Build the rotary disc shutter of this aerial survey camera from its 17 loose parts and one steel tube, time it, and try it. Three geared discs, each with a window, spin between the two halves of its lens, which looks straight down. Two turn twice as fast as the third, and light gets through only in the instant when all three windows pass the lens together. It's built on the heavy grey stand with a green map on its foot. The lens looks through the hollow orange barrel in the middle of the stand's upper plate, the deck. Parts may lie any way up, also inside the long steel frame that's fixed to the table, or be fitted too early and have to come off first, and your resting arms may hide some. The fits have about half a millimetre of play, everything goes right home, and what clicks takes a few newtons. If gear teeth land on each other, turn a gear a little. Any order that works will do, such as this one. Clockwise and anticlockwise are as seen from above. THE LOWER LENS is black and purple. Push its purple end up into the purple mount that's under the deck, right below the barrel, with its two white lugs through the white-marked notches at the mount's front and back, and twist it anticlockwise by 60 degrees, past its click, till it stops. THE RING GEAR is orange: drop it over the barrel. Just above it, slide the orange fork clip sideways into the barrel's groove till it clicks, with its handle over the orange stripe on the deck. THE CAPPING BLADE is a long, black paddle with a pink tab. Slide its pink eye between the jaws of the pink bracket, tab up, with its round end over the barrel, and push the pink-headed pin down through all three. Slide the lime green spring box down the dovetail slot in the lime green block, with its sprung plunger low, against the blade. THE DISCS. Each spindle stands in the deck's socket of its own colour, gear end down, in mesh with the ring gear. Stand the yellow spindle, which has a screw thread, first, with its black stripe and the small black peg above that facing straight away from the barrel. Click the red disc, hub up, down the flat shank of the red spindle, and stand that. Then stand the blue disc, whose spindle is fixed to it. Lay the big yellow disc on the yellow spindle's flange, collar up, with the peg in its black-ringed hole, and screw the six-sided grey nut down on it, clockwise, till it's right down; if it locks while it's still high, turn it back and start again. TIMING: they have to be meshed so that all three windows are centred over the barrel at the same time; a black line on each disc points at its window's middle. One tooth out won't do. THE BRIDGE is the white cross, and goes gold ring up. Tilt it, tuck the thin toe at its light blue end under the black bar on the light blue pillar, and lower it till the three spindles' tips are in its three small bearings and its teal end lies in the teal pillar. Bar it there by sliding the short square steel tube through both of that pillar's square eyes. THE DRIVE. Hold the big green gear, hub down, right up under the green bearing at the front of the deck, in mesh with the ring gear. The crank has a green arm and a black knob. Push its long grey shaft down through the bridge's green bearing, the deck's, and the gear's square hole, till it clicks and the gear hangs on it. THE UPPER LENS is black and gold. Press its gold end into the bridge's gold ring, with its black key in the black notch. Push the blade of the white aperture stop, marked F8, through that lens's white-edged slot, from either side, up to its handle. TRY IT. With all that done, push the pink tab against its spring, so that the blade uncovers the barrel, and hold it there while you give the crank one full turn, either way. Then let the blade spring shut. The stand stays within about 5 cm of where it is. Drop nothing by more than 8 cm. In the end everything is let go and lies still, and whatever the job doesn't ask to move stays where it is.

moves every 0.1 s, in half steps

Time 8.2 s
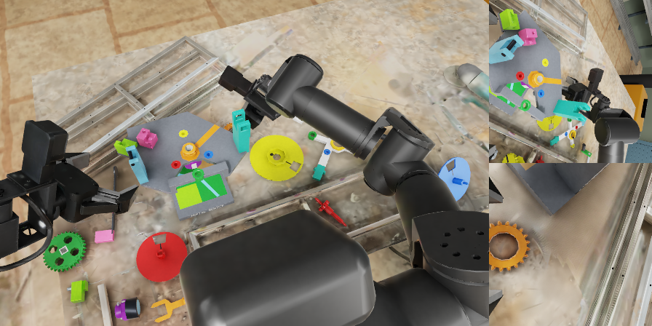C559 R490711407455587519538499592085e567645336 L444638328546558568583499445107e386635231

R494520503
R490518506
R490518502
R493514501
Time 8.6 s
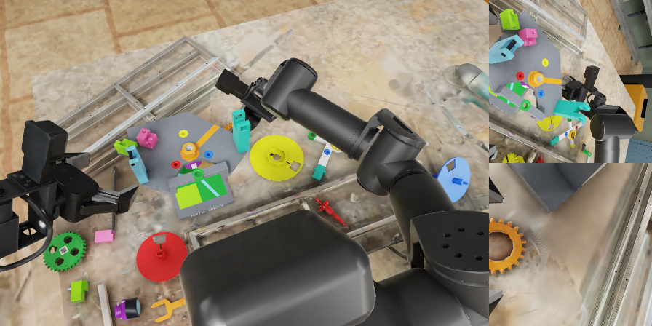C559 R489715408455587519537499593085e564645336 L444638328546558568583499445107e386635231

R494512503
R492512503
R493512501
R497508501
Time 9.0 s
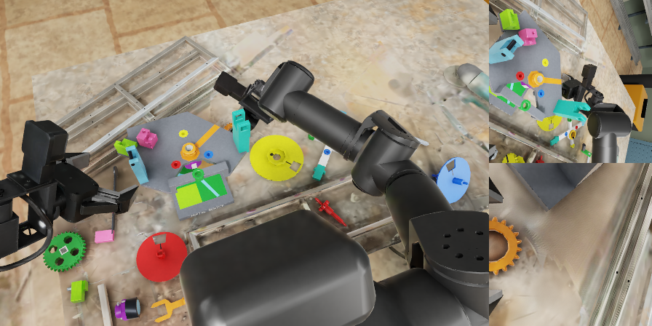C559 R487717409455587519537499593085e562645336 L444638328546558568583499445107e386635231

R497508501
R497508501
R496504500500498500460
R498502499500498500460
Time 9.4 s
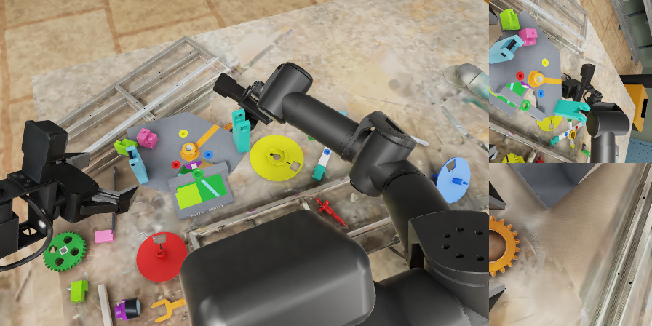C559 R487718409455587519537499593069e561645336 L444638328546558568583499445107e386635231

R500500500500500500460
R500500500500500500460
R500500500500500500460
R500500500500500500460
